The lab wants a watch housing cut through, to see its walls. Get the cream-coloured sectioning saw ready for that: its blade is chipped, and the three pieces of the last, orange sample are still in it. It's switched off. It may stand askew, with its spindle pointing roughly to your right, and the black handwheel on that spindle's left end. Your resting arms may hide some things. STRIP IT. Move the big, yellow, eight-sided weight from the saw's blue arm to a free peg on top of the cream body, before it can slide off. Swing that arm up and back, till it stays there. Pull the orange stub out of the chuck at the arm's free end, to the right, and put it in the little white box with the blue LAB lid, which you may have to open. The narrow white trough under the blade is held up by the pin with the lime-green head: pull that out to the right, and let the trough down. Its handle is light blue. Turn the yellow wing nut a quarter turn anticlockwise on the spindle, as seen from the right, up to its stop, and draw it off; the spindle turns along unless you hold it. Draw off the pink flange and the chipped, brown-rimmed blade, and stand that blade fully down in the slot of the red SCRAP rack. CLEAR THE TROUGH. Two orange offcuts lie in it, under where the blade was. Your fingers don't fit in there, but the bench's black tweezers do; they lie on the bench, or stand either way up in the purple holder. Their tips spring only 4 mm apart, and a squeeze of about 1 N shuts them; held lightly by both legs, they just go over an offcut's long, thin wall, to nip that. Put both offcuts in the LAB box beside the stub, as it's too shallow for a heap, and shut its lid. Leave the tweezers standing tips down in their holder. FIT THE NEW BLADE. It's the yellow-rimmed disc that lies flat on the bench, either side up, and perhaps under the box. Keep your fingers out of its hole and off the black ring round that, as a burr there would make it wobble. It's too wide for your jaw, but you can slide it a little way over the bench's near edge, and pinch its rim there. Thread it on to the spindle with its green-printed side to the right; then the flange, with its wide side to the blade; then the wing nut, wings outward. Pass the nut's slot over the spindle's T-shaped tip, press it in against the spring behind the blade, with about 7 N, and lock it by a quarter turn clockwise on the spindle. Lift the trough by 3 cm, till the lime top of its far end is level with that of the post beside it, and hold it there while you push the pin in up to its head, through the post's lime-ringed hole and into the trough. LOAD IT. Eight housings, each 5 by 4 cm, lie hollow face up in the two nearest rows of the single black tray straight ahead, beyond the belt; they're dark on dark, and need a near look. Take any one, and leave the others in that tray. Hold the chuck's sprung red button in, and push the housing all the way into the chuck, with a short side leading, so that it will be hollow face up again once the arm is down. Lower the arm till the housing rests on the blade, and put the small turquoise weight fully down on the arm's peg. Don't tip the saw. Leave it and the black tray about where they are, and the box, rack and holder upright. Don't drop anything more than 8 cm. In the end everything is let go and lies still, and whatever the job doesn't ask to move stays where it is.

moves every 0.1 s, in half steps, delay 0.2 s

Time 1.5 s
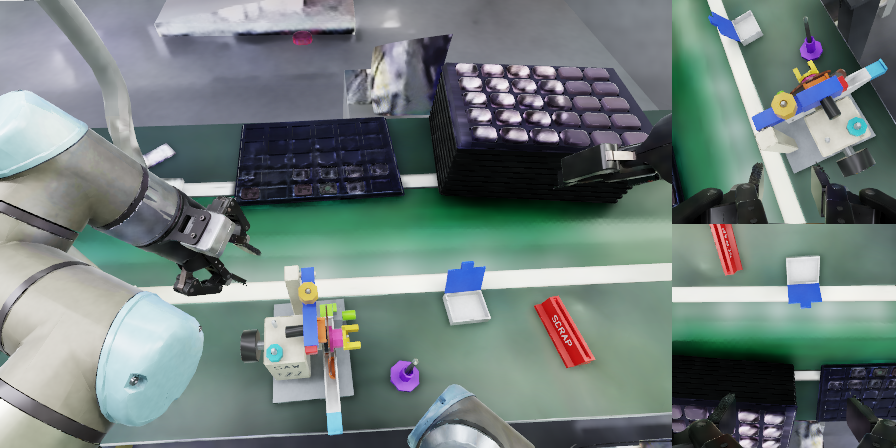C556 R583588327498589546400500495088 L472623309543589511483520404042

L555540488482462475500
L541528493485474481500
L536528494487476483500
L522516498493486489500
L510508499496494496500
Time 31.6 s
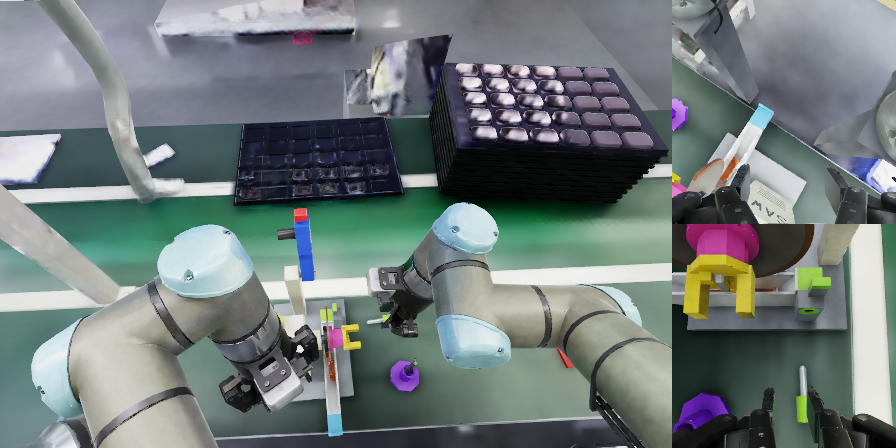C556 R520664305477597497491500600029 L477646274526594477430502429066

R451434459500500504526 L443486544480430471500
R455454461500500504526 L441496546482430469500
R464482469500500502524 L441516546488432469500
R473490478500500502512 L443528546490436469500
R487498489 L451546539494444472500
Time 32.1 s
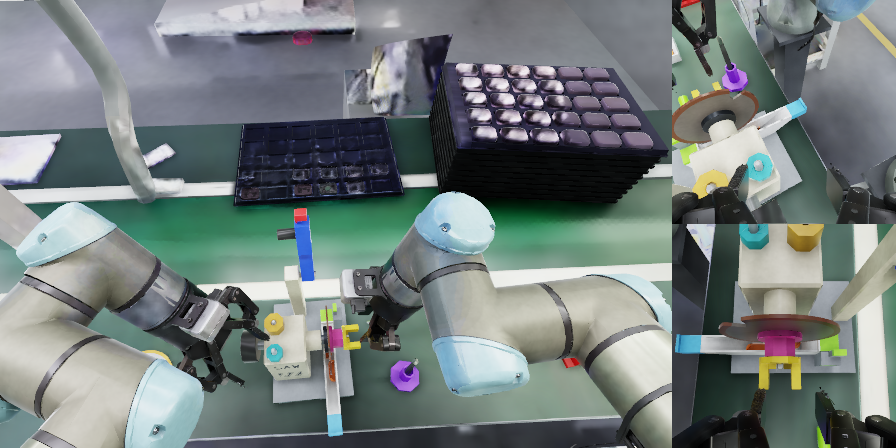C556 R510653297475597497491500600055 L464644285557581488477501403066

R494500494 L457556535496450474500
L470550524497464482500
L479536517499476488500
L492514505500490494500
L496508502
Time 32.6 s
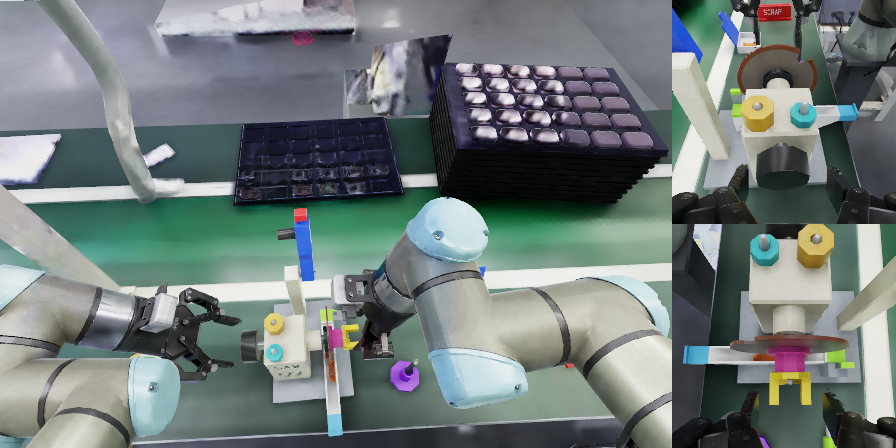C556 R509652296474597497491500600055 L456653291570571505508500400066

hold
hold
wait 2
R498510500 L508508501
R496518500 L516518501
R492532499 L530530502
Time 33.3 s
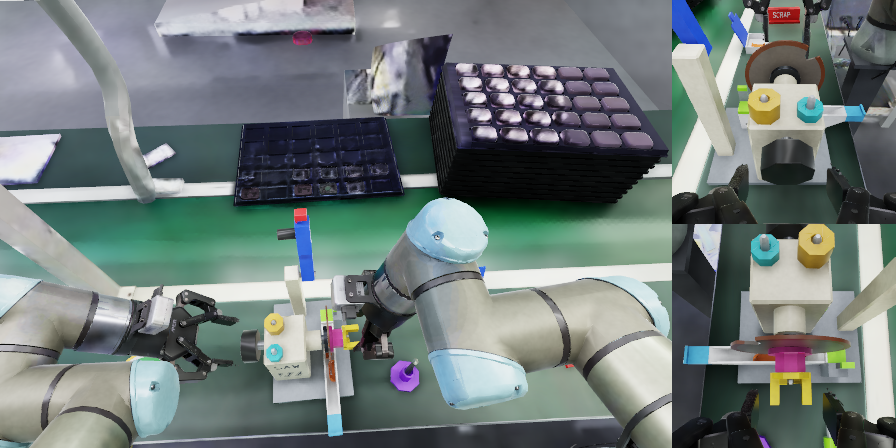C556 R509653296474596497491500600055 L457655291571570507509500400066

R490538499 L536538502
R490538499 L536536502
R492532499 L530530500
R496518500 L516514501498500500488
R498508500 L506506498498500500488
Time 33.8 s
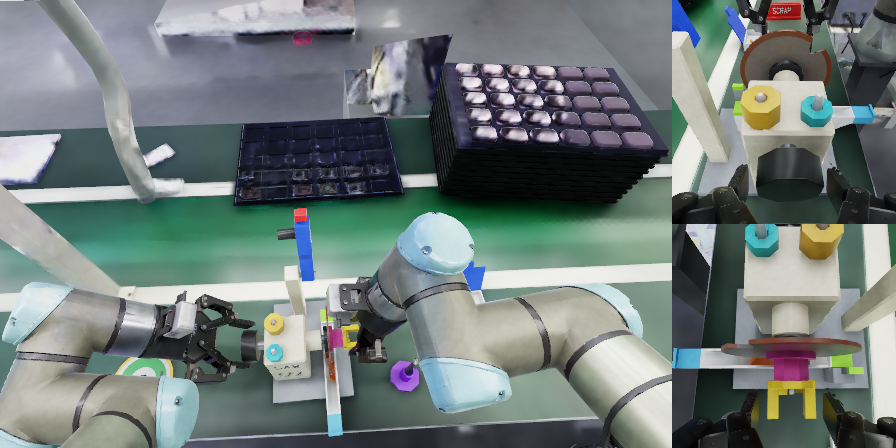C556 R507660296474596497491500600055 L463661292571570506509500400066

R500500500500500500460 L500500500500500500488
R500500500500500500460
R500500500500500500460
R500500500500500500460
R500500500500500500460
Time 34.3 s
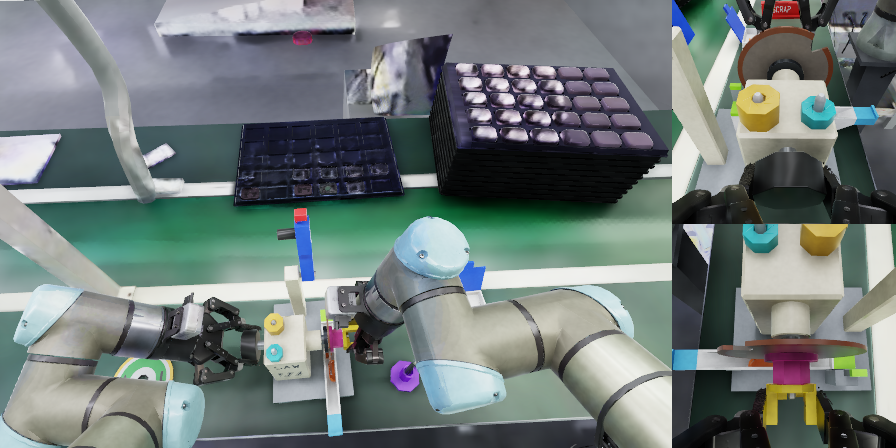C556 R507661295474596497491500600040 L464662292571570506509500400054

R500500500500500500460
L500500500494500500500
L500500500486500499500
L500498500470500498500
L500498498460500497500
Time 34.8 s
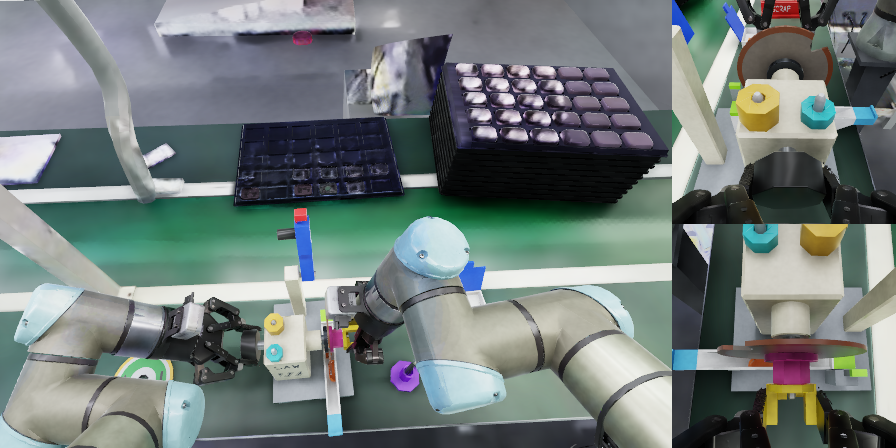C556 R507661295474596497491500600040 L464662291571570502509494401054

L500498498450500495500
L500500496448500494500
L500500498446500494500
L498498498448500496500
L498498498446500496500
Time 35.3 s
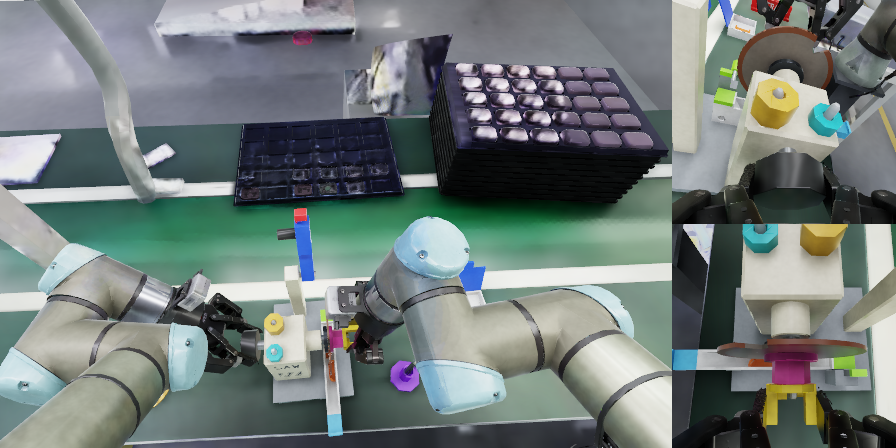C556 R507661295474596497491500600040 L464662290573563476508457410054

L498498498446500494500
L500498498446500494500
L500498498446500494500
L500498498446500496500
L500498500446500494500
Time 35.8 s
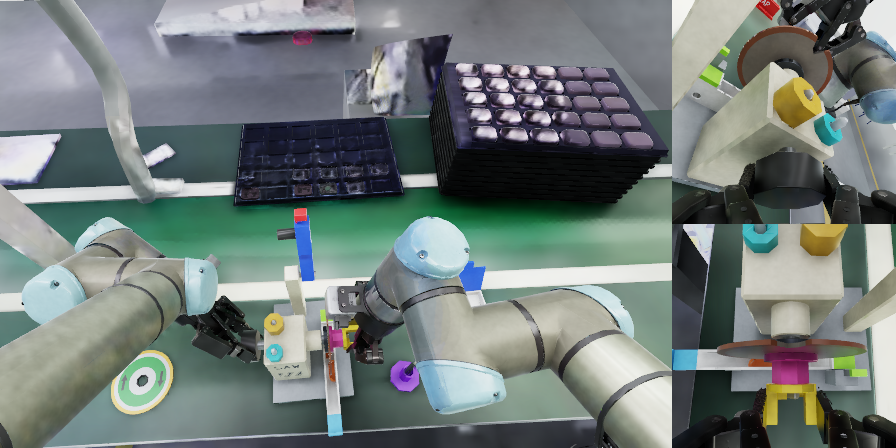C556 R507661295474596497491500600040 L464661290575545452505423436054

L500498500446500494500
L500498500446500494500
L500498500446500496500
L500498500448498496500
L500498502454498495500
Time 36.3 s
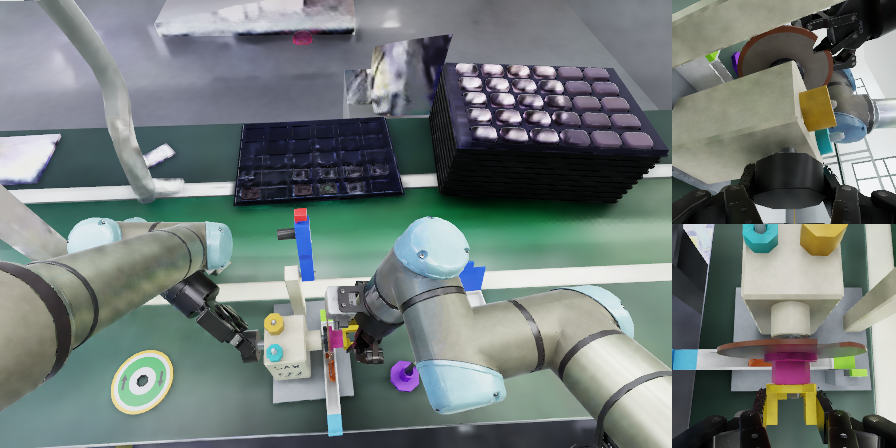C556 R507661295474596497491500600040 L464660289576521439502405470054

L500498502462498495500
L500500502470500496500
L500500500472500498500
L500500500476500498500
L500500500480500499500
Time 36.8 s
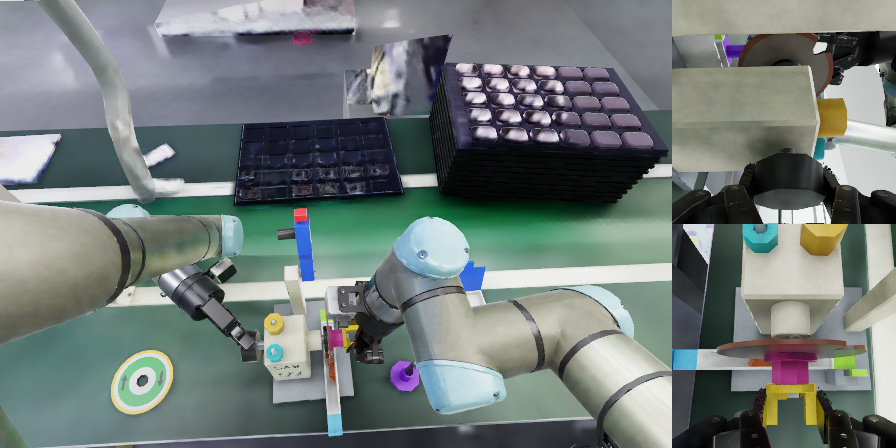C556 R507661296474597497491500600040 L464659289577499436500400501054

L500502500490500499500
hold
hold
hold
R504500500
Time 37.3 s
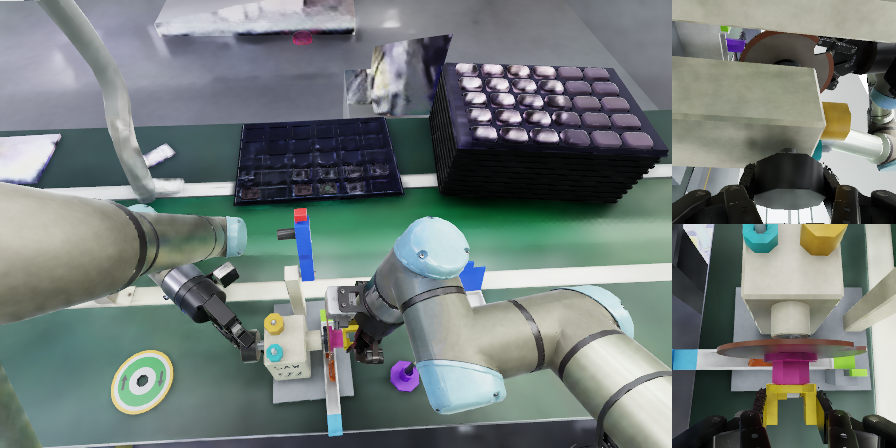C556 R507661296474596497491500600040 L464659289577494436499400508054

R506498500
R510498501
R512498501
R510500501
R504500500
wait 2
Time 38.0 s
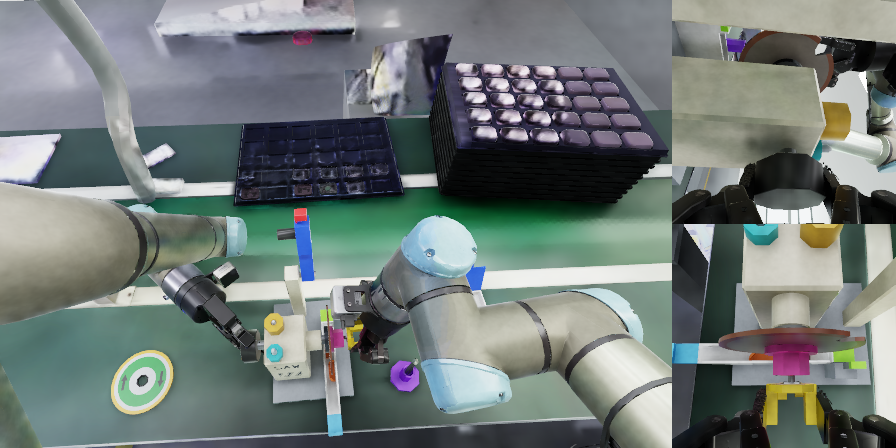C556 R509661296474596497491500600040 L464659289577494436499400508054

R510500501 L500502500500500500512
R522500503 L500502500500500500512
R537502513 L491502507500500500512
R543502523500500504490 L483502515
R549512539499500512490 L466504528
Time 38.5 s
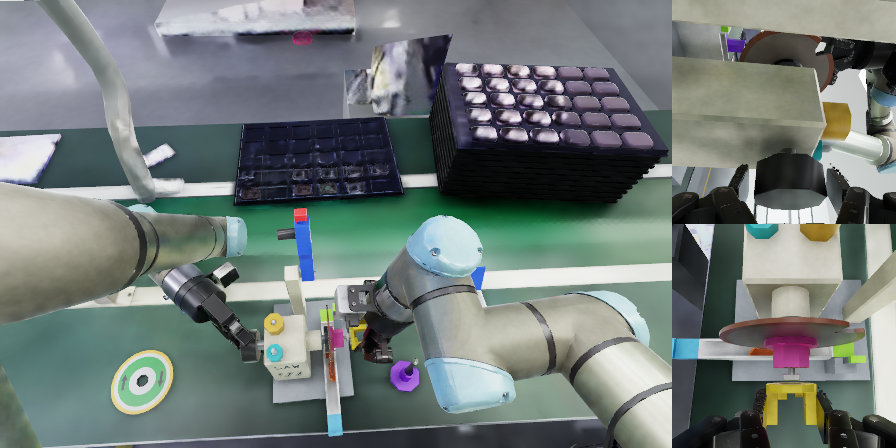C556 R513661297474596497491500600040 L463659290577495436499400508066

R553520550499500518490 L456504535
R559546542498500528490 L458504533
R560564530496500532490 L468502526
R573580513495500540490 L485502513
R584582508495500542490 L494502506
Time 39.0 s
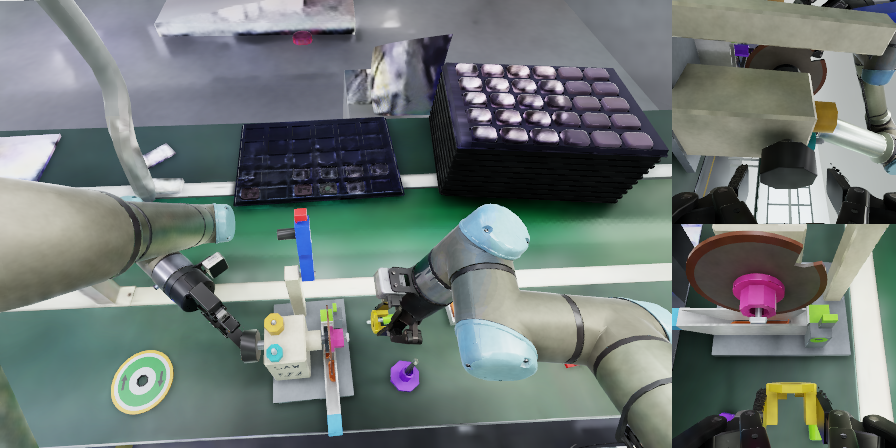C556 R524668305459591496491500600040 L456660296577495436499400508066

R583570494497500538490
R571556487498500530490
R541550487499500516490
R522554494499500508490
R504544498
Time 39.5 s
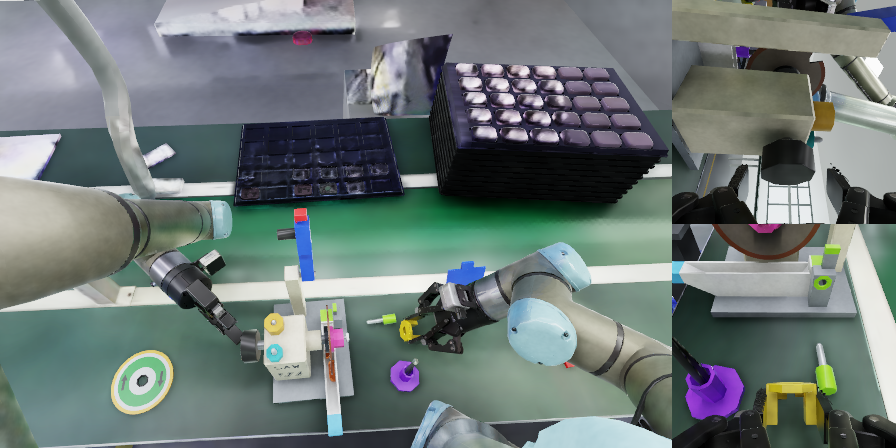C556 R540682304437577494491500600040 L455660297577495436499400508066

R502530500
R500512500
R500506500
hold
hold
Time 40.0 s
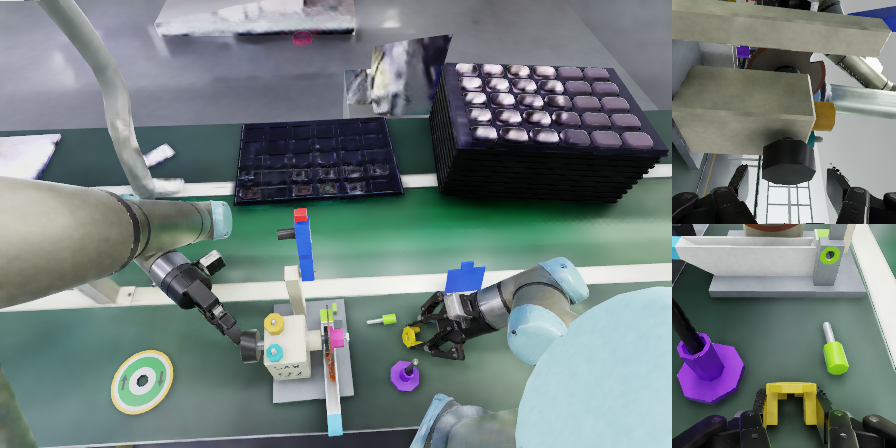C556 R540689304437577494491500600040 L455660297577495436499400508066

R500500500500500500514
R500500500500500500512
R500500500500500500512
R500500500500500500506
hold
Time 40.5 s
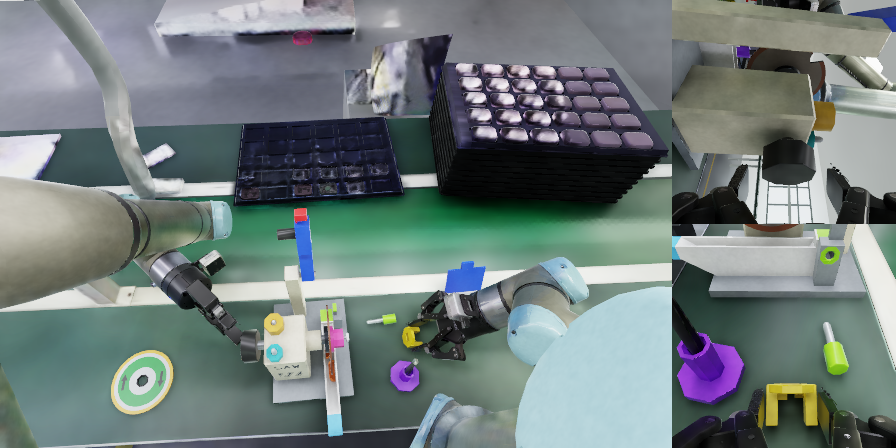C556 R540689304437577494491500600052 L455660297577495436499400508066

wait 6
R508492501
R514484501
R520468503498500498500
R520458505496498496500
R496454506489496489500
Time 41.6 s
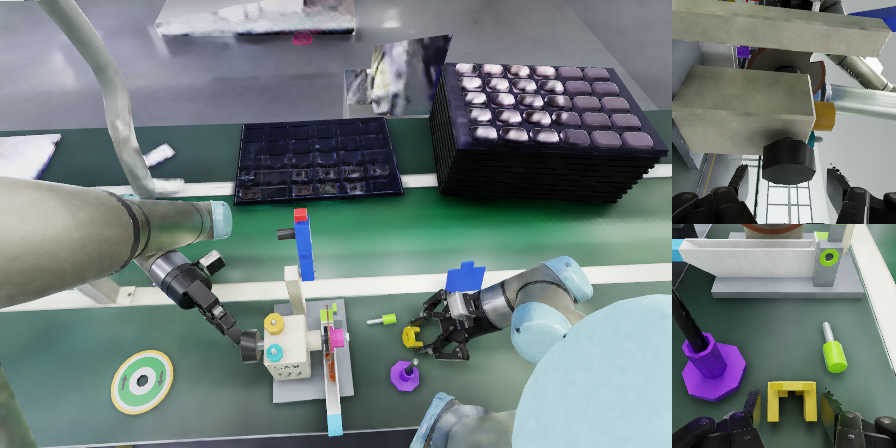C556 R542686304437577494491500600052 L455660297577495436499400508066

R470456504481492483500
R432450501476490472490
R418438502474490466490
R398428495481492461491
R392424491485494461500
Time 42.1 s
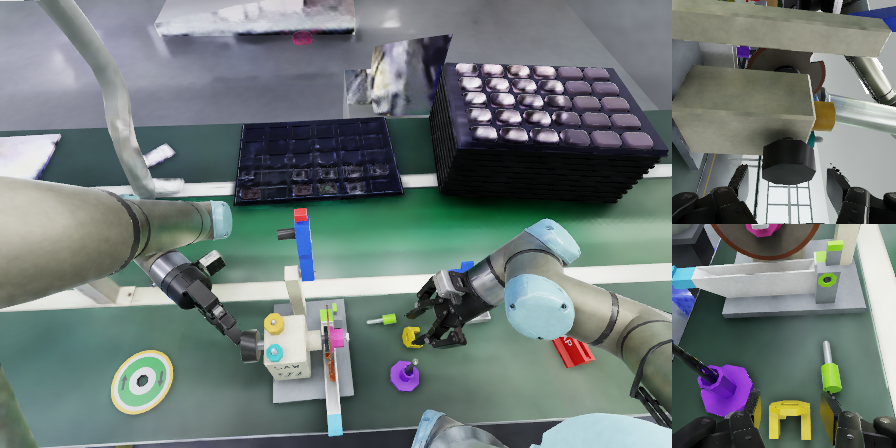C556 R534675304450584479486516598042 L455660297577495436499400508066

R389422478492496463500
R391422475496496468500
R408434470500498474500
R422442471502498478500
R449462478501500486500
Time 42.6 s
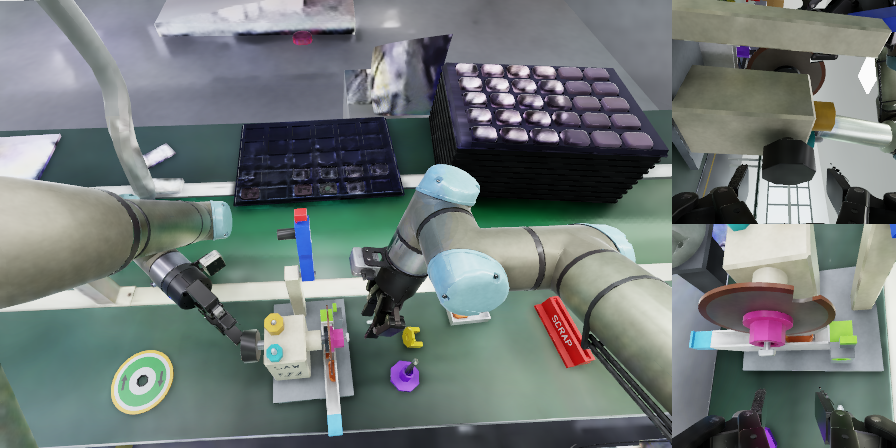C556 R509657300477593472489527596042 L455660297577495436499400508066

R465472486503500492500
R486488495
R494494496
hold
hold
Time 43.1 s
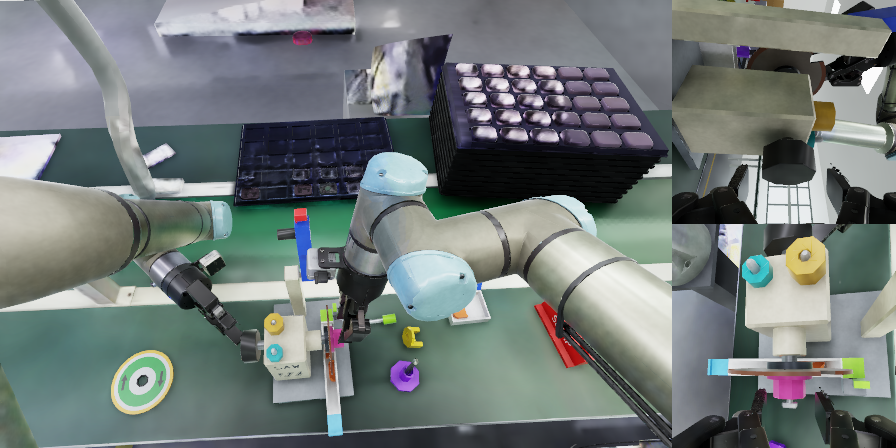C556 R503653297481594473491526596042 L455660297577495436499400508066

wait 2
R500502498506500500500
R500504498514500501500
R498510494530500502500
R497512490542500503500
R495524488540500503500
R492530493530500504500
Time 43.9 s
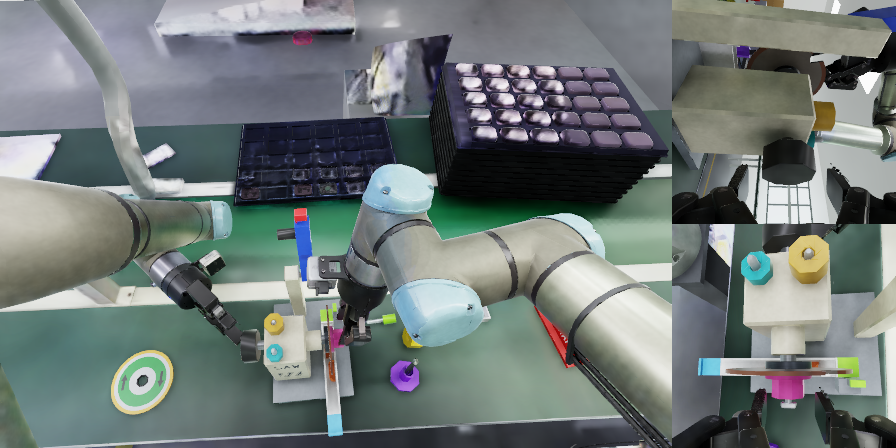C556 R503655296480598491490507599042 L455660297577495436499400508066

R492536497514500501500
R492532499
R494520500
R498510500
R500502500500500502460
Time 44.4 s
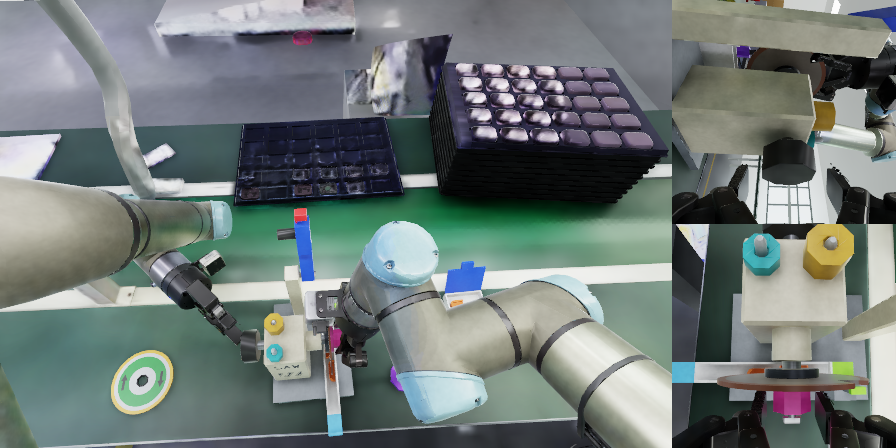C556 R501661295479598500491498600042 L455660297577495436499400508066

R500500500500500502460
R500500502500500500460
R498500500500500500470
R498500500498500500470
R498500500500500502470
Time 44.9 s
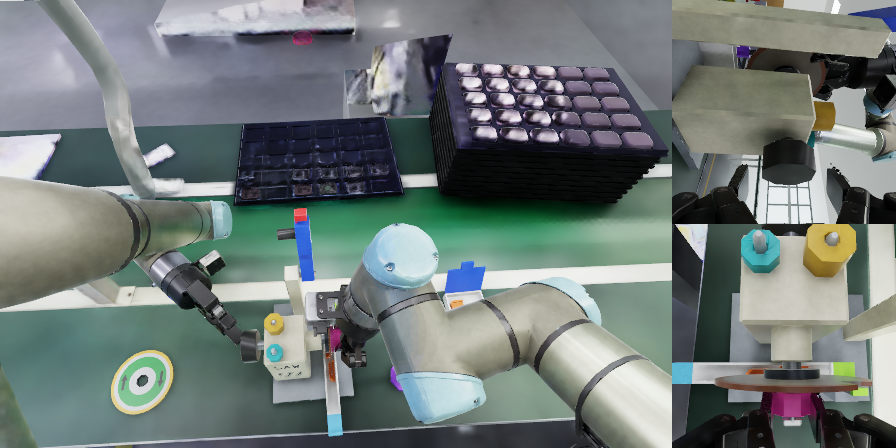C556 R501661295479598500491498600031 L455660297577495436499400508066

hold
R502498500
R506498500
R510498501
R512498501
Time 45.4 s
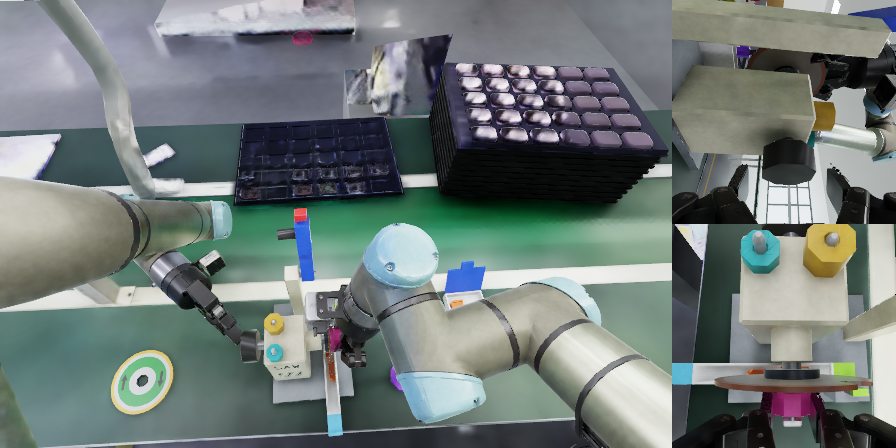C556 R502661295479598500491498600031 L455660297577495436499400508066

R510498501
R504500500
hold
hold
hold
